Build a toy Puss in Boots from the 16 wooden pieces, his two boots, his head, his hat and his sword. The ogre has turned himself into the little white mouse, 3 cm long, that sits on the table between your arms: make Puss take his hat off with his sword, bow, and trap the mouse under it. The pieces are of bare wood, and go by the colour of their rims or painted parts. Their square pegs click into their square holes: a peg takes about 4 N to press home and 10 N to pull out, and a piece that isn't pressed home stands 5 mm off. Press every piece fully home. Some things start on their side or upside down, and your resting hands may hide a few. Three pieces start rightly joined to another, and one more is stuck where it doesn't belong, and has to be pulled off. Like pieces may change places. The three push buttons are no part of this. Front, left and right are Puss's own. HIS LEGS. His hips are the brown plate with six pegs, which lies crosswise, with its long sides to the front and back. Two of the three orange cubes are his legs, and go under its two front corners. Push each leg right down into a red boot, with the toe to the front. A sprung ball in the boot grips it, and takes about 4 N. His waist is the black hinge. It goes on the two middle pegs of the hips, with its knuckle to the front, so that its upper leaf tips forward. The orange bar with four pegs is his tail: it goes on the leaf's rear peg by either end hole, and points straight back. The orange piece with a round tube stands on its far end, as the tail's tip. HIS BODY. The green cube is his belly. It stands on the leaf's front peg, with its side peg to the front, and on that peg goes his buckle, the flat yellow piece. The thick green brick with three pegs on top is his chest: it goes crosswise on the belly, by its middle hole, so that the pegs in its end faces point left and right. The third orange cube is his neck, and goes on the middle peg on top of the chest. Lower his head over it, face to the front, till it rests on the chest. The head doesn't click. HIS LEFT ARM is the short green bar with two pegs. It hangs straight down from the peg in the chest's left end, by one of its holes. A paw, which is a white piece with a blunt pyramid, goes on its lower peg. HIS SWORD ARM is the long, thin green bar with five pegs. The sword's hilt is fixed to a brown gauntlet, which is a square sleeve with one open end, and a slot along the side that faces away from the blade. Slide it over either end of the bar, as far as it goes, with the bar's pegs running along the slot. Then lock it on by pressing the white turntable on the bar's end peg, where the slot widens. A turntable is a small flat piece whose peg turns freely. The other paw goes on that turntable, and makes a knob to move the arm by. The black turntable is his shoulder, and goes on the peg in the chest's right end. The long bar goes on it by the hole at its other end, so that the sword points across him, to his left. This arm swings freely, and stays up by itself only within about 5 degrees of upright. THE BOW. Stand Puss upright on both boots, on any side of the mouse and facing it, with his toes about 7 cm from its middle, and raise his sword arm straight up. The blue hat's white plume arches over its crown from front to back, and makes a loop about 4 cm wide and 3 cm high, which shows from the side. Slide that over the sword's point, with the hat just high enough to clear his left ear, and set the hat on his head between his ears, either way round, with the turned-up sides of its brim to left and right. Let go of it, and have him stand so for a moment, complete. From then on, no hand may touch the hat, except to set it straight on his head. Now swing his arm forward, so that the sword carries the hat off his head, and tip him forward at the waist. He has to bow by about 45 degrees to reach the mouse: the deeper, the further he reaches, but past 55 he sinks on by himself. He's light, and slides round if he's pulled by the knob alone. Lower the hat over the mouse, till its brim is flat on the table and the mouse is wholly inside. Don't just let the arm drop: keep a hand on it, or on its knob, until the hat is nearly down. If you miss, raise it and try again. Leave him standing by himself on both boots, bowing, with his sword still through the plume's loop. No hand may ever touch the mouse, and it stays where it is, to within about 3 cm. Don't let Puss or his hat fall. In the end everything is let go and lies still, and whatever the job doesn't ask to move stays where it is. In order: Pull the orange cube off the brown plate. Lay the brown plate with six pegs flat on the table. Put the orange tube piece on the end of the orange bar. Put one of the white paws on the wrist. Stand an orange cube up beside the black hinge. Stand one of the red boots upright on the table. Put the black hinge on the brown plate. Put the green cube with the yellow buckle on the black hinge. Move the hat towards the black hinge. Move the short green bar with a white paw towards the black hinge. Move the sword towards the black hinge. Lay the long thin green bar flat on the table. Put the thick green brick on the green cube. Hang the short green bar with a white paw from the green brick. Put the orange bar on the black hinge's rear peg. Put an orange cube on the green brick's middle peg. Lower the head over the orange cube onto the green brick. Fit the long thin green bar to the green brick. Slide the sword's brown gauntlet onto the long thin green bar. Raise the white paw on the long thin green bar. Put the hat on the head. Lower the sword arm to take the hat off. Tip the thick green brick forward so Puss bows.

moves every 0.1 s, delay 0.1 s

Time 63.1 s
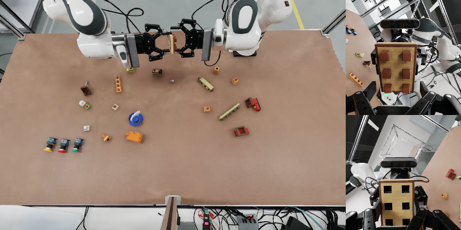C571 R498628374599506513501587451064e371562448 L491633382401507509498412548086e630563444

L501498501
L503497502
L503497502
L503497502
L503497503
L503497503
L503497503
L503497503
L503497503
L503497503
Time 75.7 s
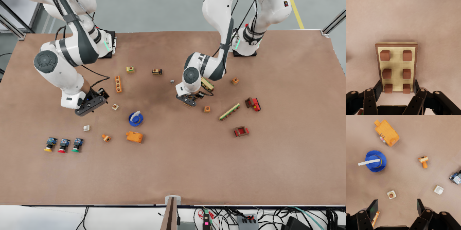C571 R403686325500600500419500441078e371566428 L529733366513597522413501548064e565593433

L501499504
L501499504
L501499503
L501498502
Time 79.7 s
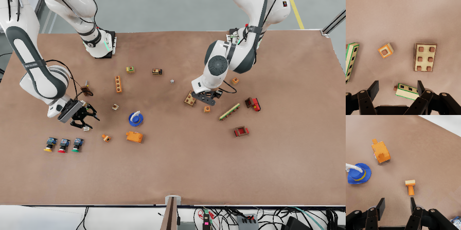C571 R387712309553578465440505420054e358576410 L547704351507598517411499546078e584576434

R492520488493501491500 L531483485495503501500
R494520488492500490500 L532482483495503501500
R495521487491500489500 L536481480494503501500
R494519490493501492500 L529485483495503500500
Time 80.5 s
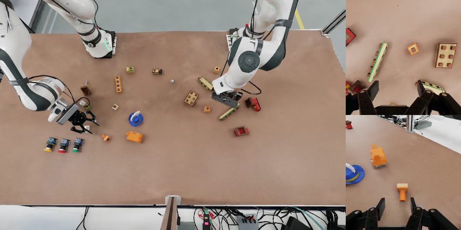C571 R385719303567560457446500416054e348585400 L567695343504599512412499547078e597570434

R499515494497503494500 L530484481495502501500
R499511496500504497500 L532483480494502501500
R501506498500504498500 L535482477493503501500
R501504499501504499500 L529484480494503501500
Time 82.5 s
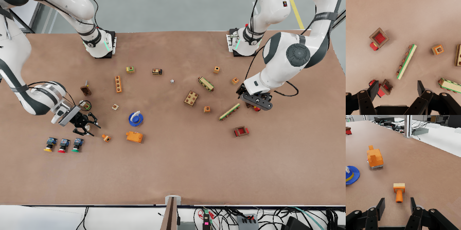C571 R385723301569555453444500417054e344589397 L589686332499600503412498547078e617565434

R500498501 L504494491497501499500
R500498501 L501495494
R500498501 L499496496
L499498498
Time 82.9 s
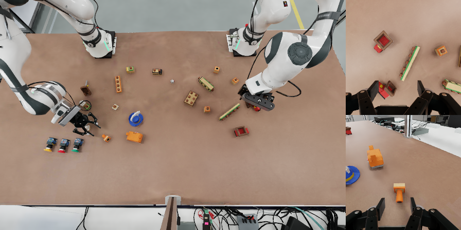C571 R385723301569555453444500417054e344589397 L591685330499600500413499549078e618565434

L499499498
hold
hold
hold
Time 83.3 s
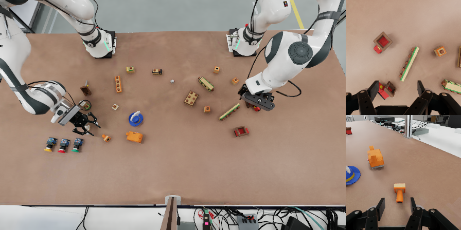C571 R385723301569555453444499417054e344589397 L590685330499600500413499549078e618565434

hold
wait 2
R510510492500499499500
R519519485500499498500
R526526479499499497500
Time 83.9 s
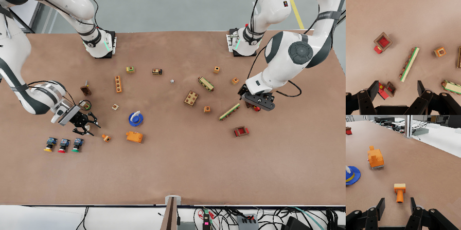C571 R386723301569555453444500417054e345590396 L590685330499600500412499548078e618565434

R527530475
R525532474
R518529476
R513523479
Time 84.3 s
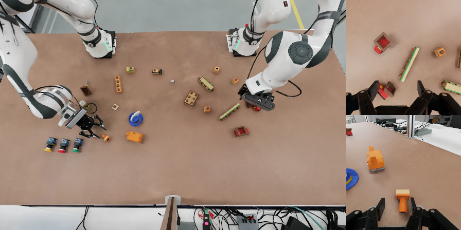C571 R394728298571554454445501416054e346594392 L590685330499600500412500548078e618565434

R508518482
R505514484
R503511487
R502510488e505512491
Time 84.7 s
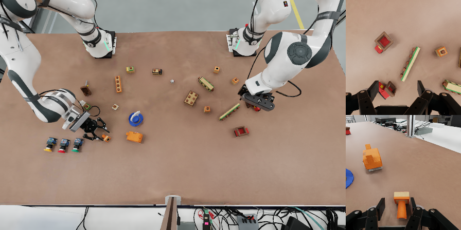C571 R396730295571553454445501416054e347597390 L591685330501600500412501548078e617565434

R502510490e505511492
R501511491
R501510492500500500460
R500510492499500500460
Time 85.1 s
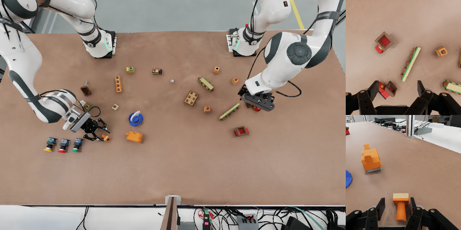C571 R397730295570554454445500417052e348598389 L591685330501600500412501548078e617565434

R499509492500500500460
R500508494500500499464
R500507497500500500470
R500507499500500500470
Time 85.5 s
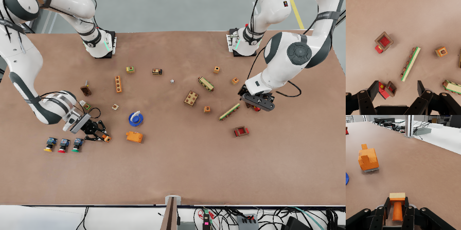C571 R397731293571553453445500417031e348599388 L591685330500600500412500548078e617565434

R500507501501500500470
R500507501
R500507501
R500507501
R500507501
R500501501
R500495501
R500471501
R500447501
R500448502
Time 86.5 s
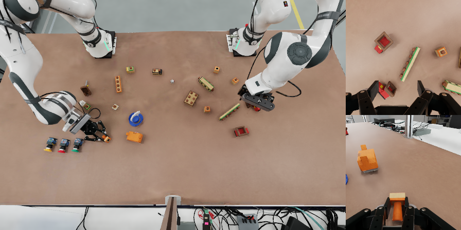C571 R396729291570552452444500417031e348597389 L590685330500600500412500548078e617565434

R501456506
R502471514502498501490
R503485519503497501490
R502492519503497501490
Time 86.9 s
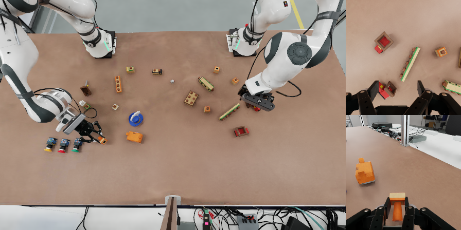C571 R396720288570551450443498418031e350593392 L590685330500600500412500548078e617565434

R501492517503498501490
R501490513
R500489509
R499491505
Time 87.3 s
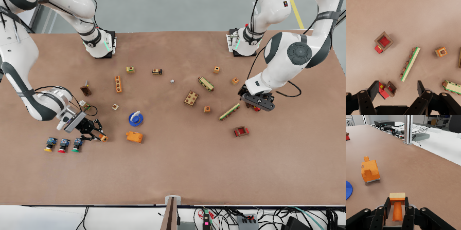C571 R397719292570553453445500417031e350591394 L590685330500600500412500548078e617565434

R499495502
hold
R498503499
R499505498
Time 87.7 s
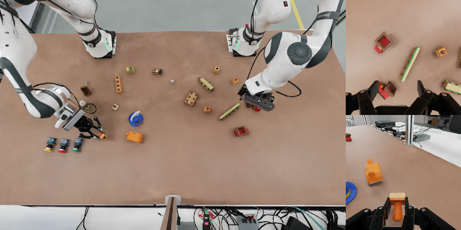C571 R397717293570553453445500417031e350589396 L591685330500600500412500548078e617565434

R500504497
R501504497
R501504497
R501504497
R501504497
R500503496
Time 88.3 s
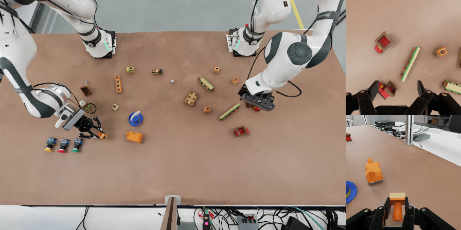C571 R397717294570554453444500417031e350589395 L591685330500600500412500548078e617565434

R500502496
R500501496
R500500496
R500500498
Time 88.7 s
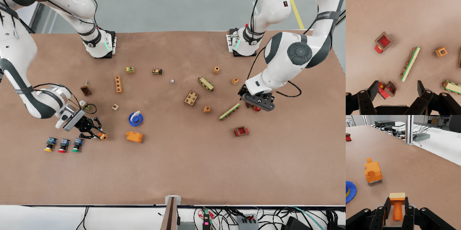C571 R397718293570553453444501417031e350590395 L591685330500600500412500548078e617565434

hold
hold
hold
hold
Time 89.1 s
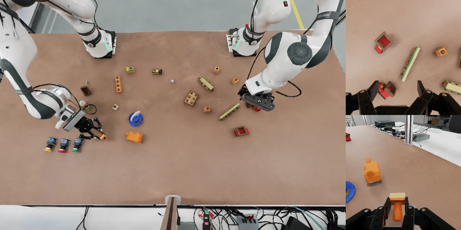C571 R397718293570553453445500417031e350590395 L591685330500600500412500548078e617565434

R500493508508500503490
R500486515515501506490
R502480526522503508490
R504473535524504510490
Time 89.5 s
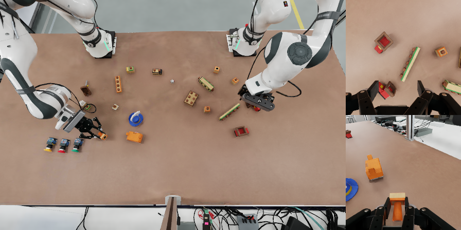C571 R396719295568561460445507417031e352588396 L591685330500600500412500548078e617565434

R505472548525505511490
R502475559525505512490
R498481550518505509490
R495484552517505509490
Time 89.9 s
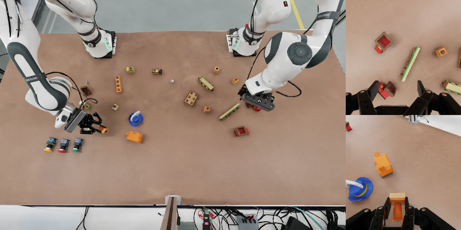C571 R399713305560575474442520421031e358581403 L591685330500600500412500548078e617565434

R494488555519506509490
R493491548517505508490
R497489551517506508490
R498487555519506509490
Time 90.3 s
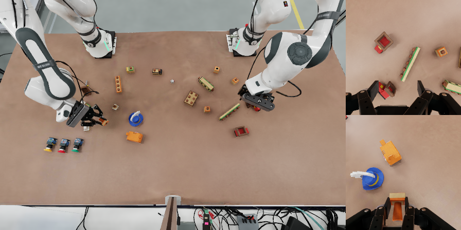C571 R398712315552584484437526427031e362575410 L591685330500600500412500548078e617565434

R498487550517505507490
R499486554517505508490
R498486558518506509490
R497487553517506508490
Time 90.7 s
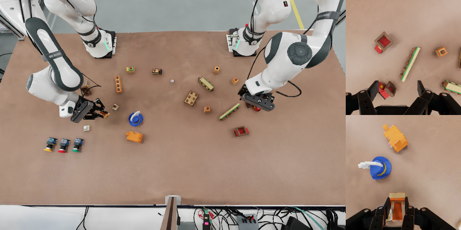C571 R399711327544590497432531434031e364572416 L591685330500600500412500548078e617565434

R498487556517506509490
R497487558518507510490
R496488553516506509490
R497488555517507510490
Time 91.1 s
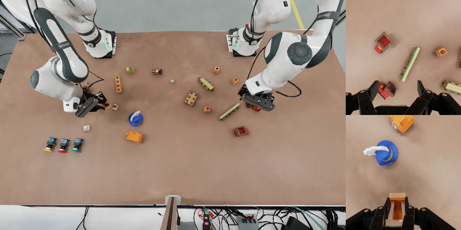C571 R399710339535593510426534442031e366569421 L591685330500600500412500548078e617565434

R496488558518507512490
R495489552515506511490
R496489554516506511490
R495489557517507512490
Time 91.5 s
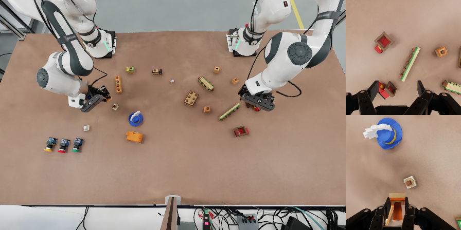C571 R400710351526594522421534450031e367568424 L591685330500600500412500548078e617565434

R495489551515507511490
R495490552515507513490
R495490556516507515490
R495490550514506513490
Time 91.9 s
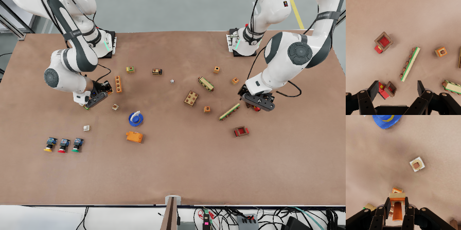C571 R400710364517592536415532459031e369567426 L590685330500600500412500548078e617565434

R496491552514506514490
R496491554515506515490
R495491547513505513490
R496492548514505515490
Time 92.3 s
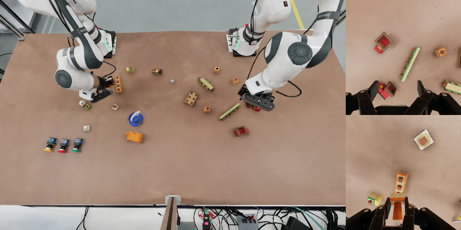C571 R401710376508587548410527466031e370567426 L590685330500600500412500548078e617565434

R495493548515505516490
R495495542513505515490
R496498539513504514490
R495500535512504514490
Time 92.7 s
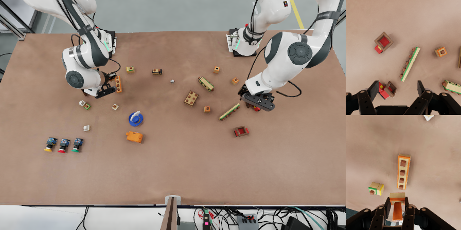C571 R401709386499582557406519472031e371567426 L590685330500600500412500548078e617565434

R495500532512504513490
R496500527511503512490
R496498520508503509490
R496498516508502509490
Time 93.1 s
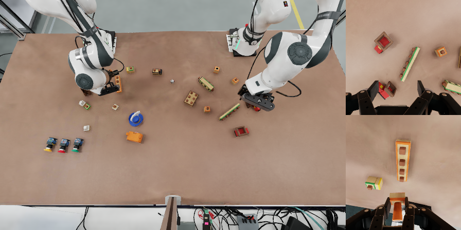C571 R400710393494576564404513475031e373569423 L590685330500600500412500548078e617565434

R496498514508502510490
R497498514509502511490
R498499514510503512490
R498500514510503512490
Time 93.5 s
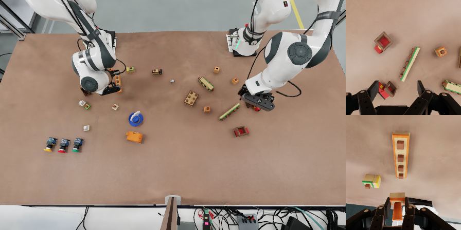C571 R400711396490572568403508477031e374570420 L590685330500600500412500548078e617565434

R497499512509502510490
R497498509506501508490
R496495506505501506490
R496493505503501505490
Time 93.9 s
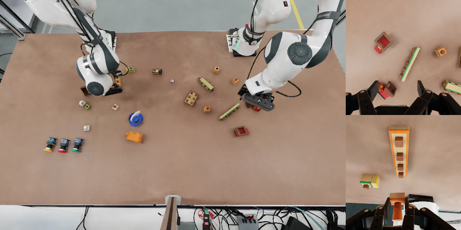C571 R401713398487568572402504479031e375573416 L590685330500600500412500548078e617565434

R495492505503501505490
R495492506502501505490
R496493505502501504490
R497496503
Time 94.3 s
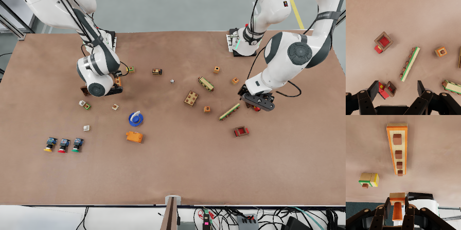C571 R400712399486566574402502479031e375573415 L590685330500600500412500548078e617565434

R497497501
R497498500
R498499500
hold
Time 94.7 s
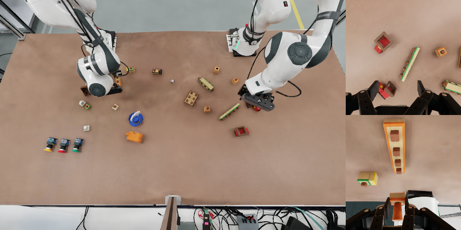C571 R399711399485565574402500480031e375573415 L590685330500600500412500548078e617565434

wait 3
R500509501
R500517501501499500490
R500523501
R500527501
R501527500
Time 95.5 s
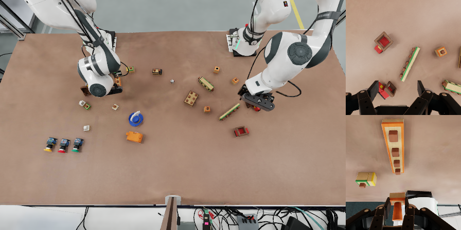C571 R399713399484565574402500479031e376574414 L590685330500600500412500548078e617565434

R502526499
R502523498
R503521497
R503519497
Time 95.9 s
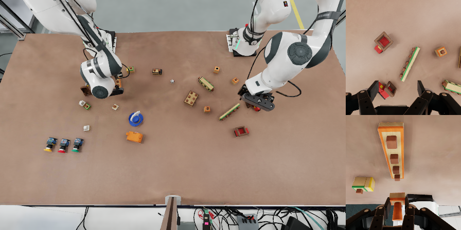C571 R399718400484564575402500479031e376576411 L590685330500600500412500548078e617565434

R503518497
R503518497
R503517497
R503516497
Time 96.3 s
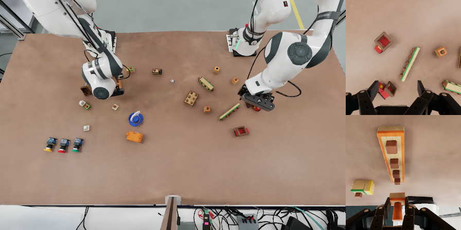C571 R399720400484564575402500479031e377577409 L590685330500600500412500548078e617565434

R502514497
R502512497
R502511497
R503511497
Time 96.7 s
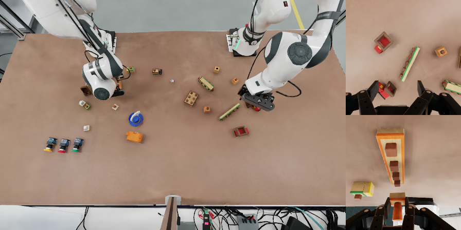C571 R399721400484564575402500479031e377578408 L590685330500600500412500548078e617565434

R503511497
R502510498
R501507499
R501504499
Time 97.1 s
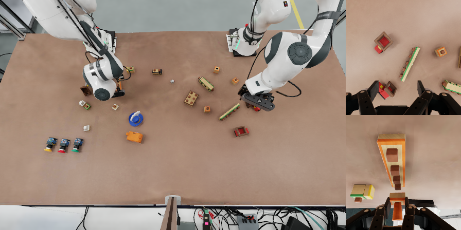C571 R399723400484565575402500479031e377579407 L590685330500600500412500548078e617565434

hold
hold
R500498500
R499497501
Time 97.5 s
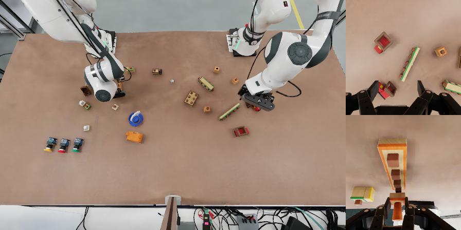C571 R400724399484565575402501479031e377580406 L590685330500600500412500548078e617565434

R499497501
R499498501
R499498501
R499498501
R499498501
R499498501
R499500501
R498502501499500499490
R498503501
R498503501
R498503502
R498503502
R499503502
R499502502
R499501502
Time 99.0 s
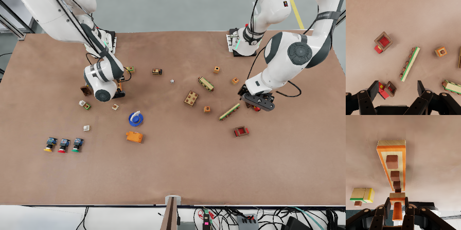C571 R399725399485565574402501479031e377580406 L590685330500600500412500548078e617565434

hold
hold
hold
hold
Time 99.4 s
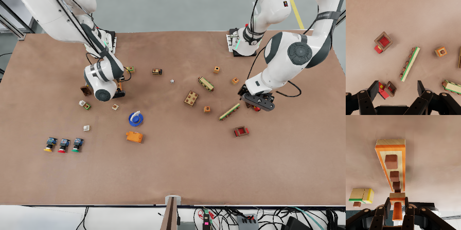C571 R399725400485565574402501479031e377580406 L590685330500600500412500548078e617565434

hold
R500500499
hold
R500501500
R500502500
R500503500
R500504500
R500505500
R500506500
R500506500
R500506500
R500506500
R500506500
R500506500
R500506500
R500506500
R500506500
R500506500
R500506500
R500506500
R500506500
R500506500
R500502500
R500499500
R500495500
R499491500
R499491500
R499490500
R500491500
R500492501
R500492501
R500492501
R500492501
R500492501
R500492501
R500492501
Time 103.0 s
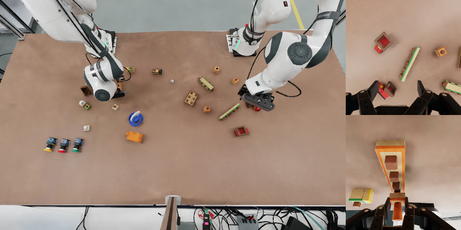C571 R399725399485566574402501479031e377579407 L590685330500600500412500548078e617565434

R500493501
R501494502
R501496502
R501498502
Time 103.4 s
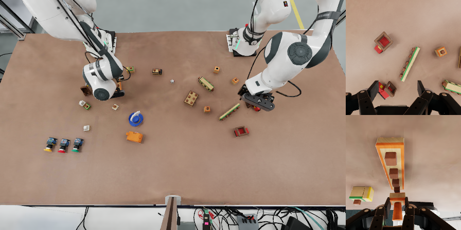C571 R399723399485566574402501479031e377578408 L590685330500600500412500548078e617565434

R502500501
R502501501
R502501500
R502501500
R502501500
R502501500
R502501500
R502501500
R502501500
R503504498500501499490
R503506496498501498490
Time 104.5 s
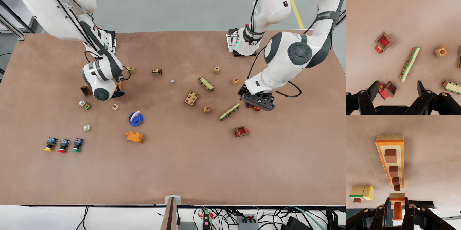C571 R399723399485565574402501479031e377578408 L590685330500600500412500548078e617565434

R502507496
R502508496
R501508496
R501508497
